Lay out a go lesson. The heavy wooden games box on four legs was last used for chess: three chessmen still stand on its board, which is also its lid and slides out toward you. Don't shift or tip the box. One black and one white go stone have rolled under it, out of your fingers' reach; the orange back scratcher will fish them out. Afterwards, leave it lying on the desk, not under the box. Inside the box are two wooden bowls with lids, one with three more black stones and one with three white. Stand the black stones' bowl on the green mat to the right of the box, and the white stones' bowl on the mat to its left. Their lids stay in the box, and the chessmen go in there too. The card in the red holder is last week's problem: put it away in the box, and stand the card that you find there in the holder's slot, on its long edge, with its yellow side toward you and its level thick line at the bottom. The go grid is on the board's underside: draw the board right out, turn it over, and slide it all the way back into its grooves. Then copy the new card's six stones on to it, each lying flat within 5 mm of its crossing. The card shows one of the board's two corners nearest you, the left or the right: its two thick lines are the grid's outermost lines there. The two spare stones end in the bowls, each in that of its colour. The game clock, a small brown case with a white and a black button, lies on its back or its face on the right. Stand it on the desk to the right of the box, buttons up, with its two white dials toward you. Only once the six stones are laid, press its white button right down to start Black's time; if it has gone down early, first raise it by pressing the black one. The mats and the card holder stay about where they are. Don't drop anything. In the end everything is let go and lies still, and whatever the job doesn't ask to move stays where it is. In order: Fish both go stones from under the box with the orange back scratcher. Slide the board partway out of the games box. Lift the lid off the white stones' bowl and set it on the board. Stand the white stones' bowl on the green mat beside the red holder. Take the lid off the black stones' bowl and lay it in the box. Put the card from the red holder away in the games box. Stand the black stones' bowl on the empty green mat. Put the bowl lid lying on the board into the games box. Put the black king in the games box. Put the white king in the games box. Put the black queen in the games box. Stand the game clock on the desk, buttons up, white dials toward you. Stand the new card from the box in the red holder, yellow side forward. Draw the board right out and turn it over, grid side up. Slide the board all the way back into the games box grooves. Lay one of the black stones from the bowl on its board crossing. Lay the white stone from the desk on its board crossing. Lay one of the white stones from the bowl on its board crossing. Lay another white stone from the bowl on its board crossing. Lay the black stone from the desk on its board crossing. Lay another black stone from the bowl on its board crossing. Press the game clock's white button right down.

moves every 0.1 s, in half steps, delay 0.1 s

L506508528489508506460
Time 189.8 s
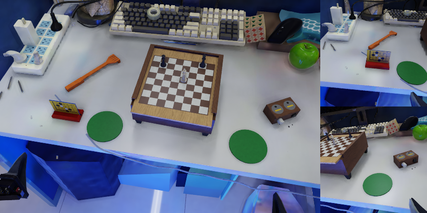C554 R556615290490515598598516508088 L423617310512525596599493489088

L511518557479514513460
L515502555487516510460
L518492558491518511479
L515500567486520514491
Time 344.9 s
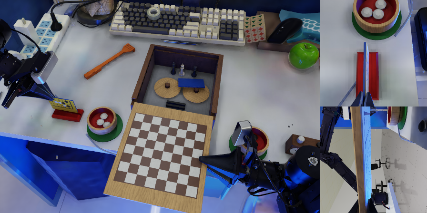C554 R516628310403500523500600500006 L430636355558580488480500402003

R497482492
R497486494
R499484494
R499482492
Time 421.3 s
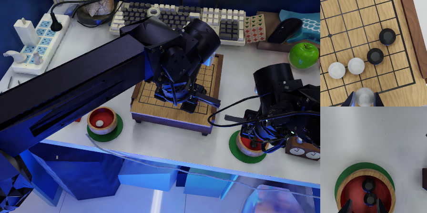C554 R553638333512591539596500472023 L511624344520592534588498453018

L507494509506482499490
L511496509506480499490
L515496506506482499490
L513496506506482501490
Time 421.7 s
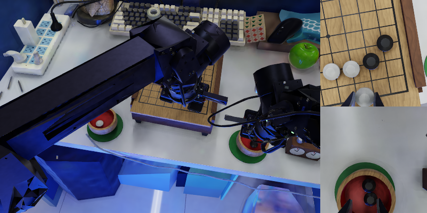C554 R553638333512591539596500472023 L514624344517592536593497463018

L509496507506484501490
L503496508506488501490
L497494508506492501490
L497494508506496501490
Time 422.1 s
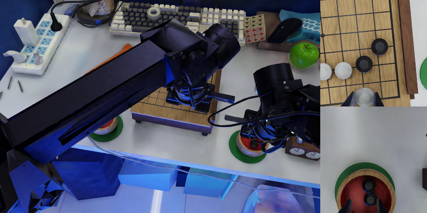C554 R553638333512591539596500472023 L515624344515592537595497469018

L497494508506496501490
L497494508506496501490
L497494508506498501490
L499494506
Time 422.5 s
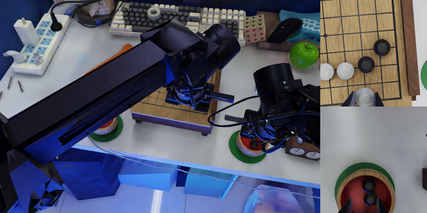C554 R553638333512591539596500472023 L515625344514591538595499470018

L501492504
L502490504
L500492502
hold
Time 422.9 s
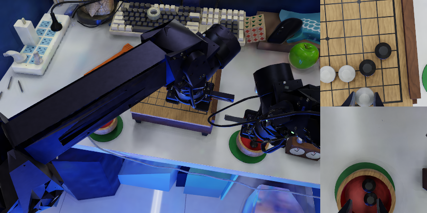C554 R553638333512591539596500472023 L515624345514591540595499470018

hold
hold
hold
R503530506 L500510502498500502490
R506560511 L502522504
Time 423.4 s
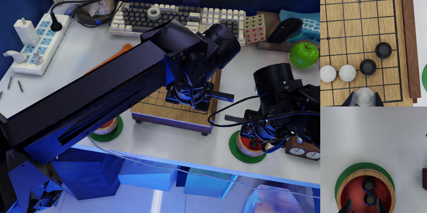C554 R553638333512591539596500472023 L515624345514591540595499470018

R506560511 L501526504
R505538509 L498528502
R503518510 L498520502
R502516504 L498512502
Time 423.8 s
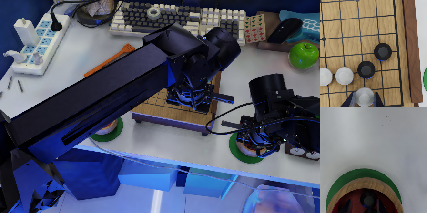C554 R554646334511591539596500472023 L515626345513591540595499470018

R502514500 L499506504
R503514496 L498506502
R501512496 L498506502
R502508498 L498506502
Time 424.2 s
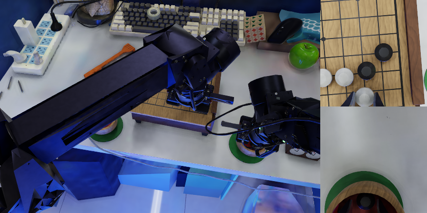C554 R554647335511591540596500472023 L515626345513591540595499470018

R502506498 L498506500498500502514
R502506500 L498506500498500502506
R502506500 L500504498
R502504500
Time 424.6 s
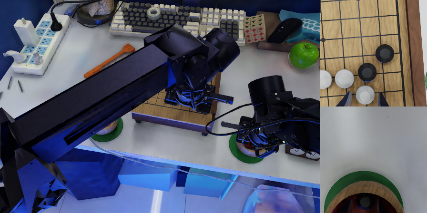C554 R554648335511591540596500472023 L515627346513591539595500470024

R502504498
R502504498
R502504498
R502502498500500500477 L500494498
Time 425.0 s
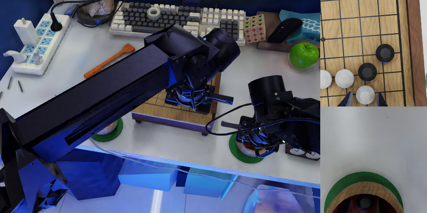C554 R554648335511591540596500472023 L515627346512591539595500470024

R502502498500500500477 L499486496
R498502498498498500483 L497476494
R498502496498498500483 L497472490
R498490496498500500483 L472472483502500500500
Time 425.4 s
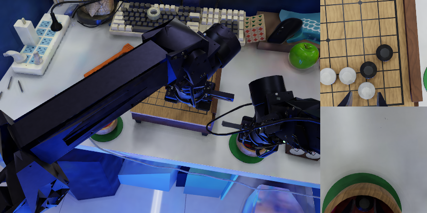C554 R554648335512591540596500472018 L515623345513591539595499470024

R498480496 L445476479504500499500
R498480496 L461472491507500495500
R498460500 L462472501513500492527
R499440504 L445490493511502494527
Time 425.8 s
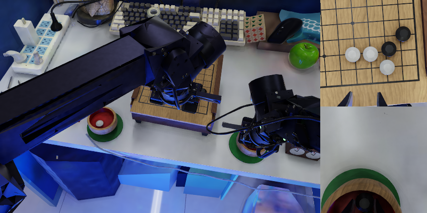C554 R554647334512592537596499472018 L507621341512591540596500471029

R499428504 L432490491511502494516
R498450502 L435480494513502492500
R500476498 L434484492513504494500
R498488500 L432488489511504494500
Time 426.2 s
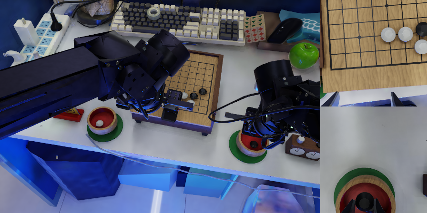C554 R554639334512592538596499472018 L493620338513589544595500470049

R498488502 L432488489511504494500
R498486502 L434488488511504494500
R498486502 L436490486511504494500
R501488504 L434492486511504493500
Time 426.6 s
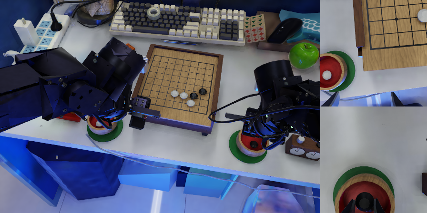C554 R554638334512592537596499472018 L478619335515586549595501469049

R501492504 L434492486511504493500
R500496502 L434490486511504494500
L436490486509506495500
L434492486509506495500
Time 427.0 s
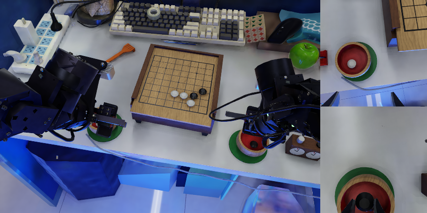C554 R554637335512592538596500472018 L464618332517583554595501469049

L440494486509506495500
L464494490507504495500
L473494493505504495500
L473496493505504495500
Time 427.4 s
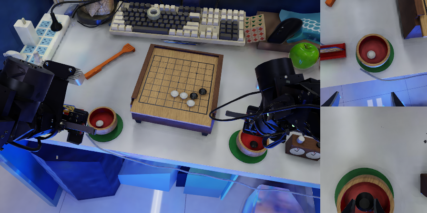C554 R554637335512591539596499472018 L452618329519580557595500468049

L471496494506504497500
L479496495506504497500
L485496496506504497500
L488496498504504498500
